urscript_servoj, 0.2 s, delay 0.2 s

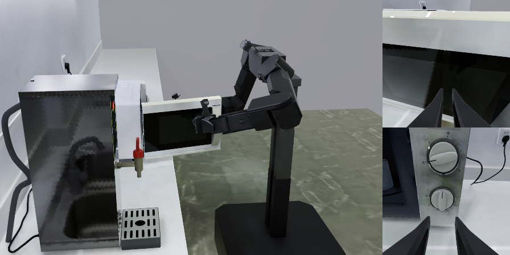R joints -12 23 34 -99 -22 -34 7, 622 -191 100, 100 2 -1, 2 -100 0, 34. L joints 43 -77 -71 110 60 -25 13, 469 217 188, 45 -87 -18, -89 -46 0, 12. Torso joints 80. Base. Camera 645 1984 808, -8 -94 -34, -100 9 0
servoj([-0.2115, 0.4004, 0.5877, -1.7270, -0.3848, -0.5856, 0.1306]) # right
rq_move(168) # right
servoj([0.7569, -1.3375, -1.2361, 1.9214, 1.0507, -0.4450, 0.2299]) # left
rq_move(224) # left
set_torso([0.080])
set_base([0.000, 0.000, 0.0000])

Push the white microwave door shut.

rq_move(169) # right
servoj([0.7569, -1.2870, -1.2361, 1.9505, 1.0557, -0.3628, 0.1709]) # left
set_base([0.000, 0.000, 0.0004])
